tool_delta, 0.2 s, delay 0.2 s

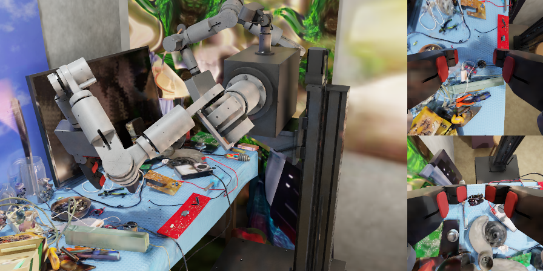R 94 720 1999, 43 87 -23, -45 -1 -89, 21. L -288 697 1439, 23 87 44, 92 -5 -39, 106. Camera 866, 0 34 94, 100 0 0

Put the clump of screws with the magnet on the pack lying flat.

R503478499504500495491 L504500501500501501500
